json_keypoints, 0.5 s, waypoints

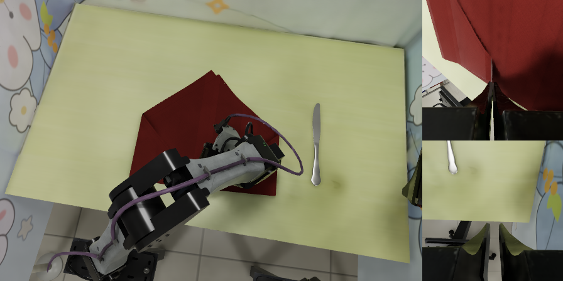R 246 -354 220, 40 2 -92, 5 -100 0, 11. L 237 78 26, 21 67 -71, 4 -74 -68, 1. Camera 88 -3 802, 30 6 -95, 18 -98 0
{"right": {"points": [198.3, -355.9, 330.3, 245.2, -338.0, 220.2, 246.8, -369.4, 220.2]}, "left": {"points": [211.0, -2.5, 111.3, 237.0, 69.9, 18.6, 236.2, 85.1, 32.6]}}

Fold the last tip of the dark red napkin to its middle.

{"right": {"points": [198.2, -356.0, 330.2, 245.2, -338.2, 220.2, 246.8, -369.2, 220.2]}, "left": {"points": [211.3, -3.6, 110.5, 237.0, 68.0, 17.1, 236.2, 82.9, 30.5]}}
